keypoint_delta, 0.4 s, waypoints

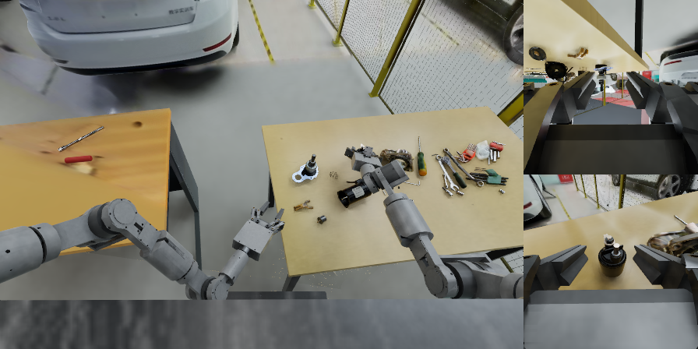R 425 806 671, 28 53 80, 94 0 -34, 66. L 45 794 399, 44 34 83, -88 0 47, 45. Base. Camera 869, 0 82 57, 100 0 0

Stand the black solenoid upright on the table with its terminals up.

R500482495497499502505499499 L500500500496500502504500498 B500500500
